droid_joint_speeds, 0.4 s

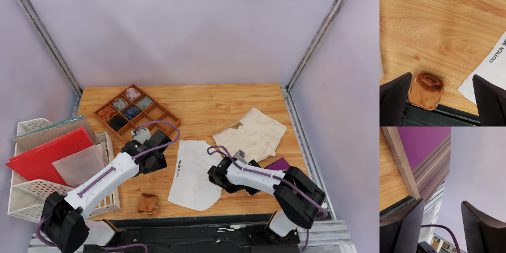R joints 49 94 52 -84 51 43, 172 -292 124, 34 -79 -50, 21 -46 86, 50. L joints -39 83 67 -60 -24 -53, 244 164 139, 42 17 -89, 31 -95 -4, 74. Camera -90 32 979, 52 -4 -85, -4 -100 2

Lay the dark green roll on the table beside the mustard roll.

[0.00, 0.00, 0.00, 0.00, 0.00, 0.00, 0.43, 0.52, 0.62, 0.69, 0.01, -0.03, 0.06, 0.27]
